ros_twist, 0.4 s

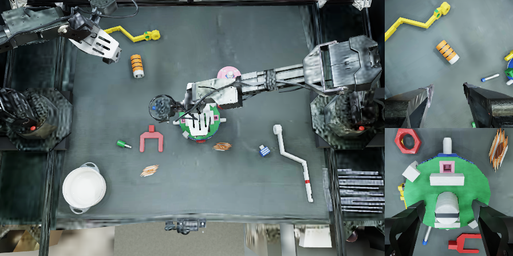R -6 -23 58, -1 2 -100, -100 -6 1, 66. L 142 225 181, 15 -25 -96, -51 -85 14, 40. Camera -264 -1 990, 24 0 -97, -1 -100 0

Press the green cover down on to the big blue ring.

right_twist: {linear: {x: 0.001, y: -0.007, z: -0.018}, angular: {x: -0.06, y: -0.01, z: 0.00}}
right_gripper: {position: 0.067}
left_twist: {linear: {x: 0.000, y: 0.000, z: 0.000}, angular: {x: 0.00, y: 0.00, z: 0.00}}
left_gripper: {position: 0.041}
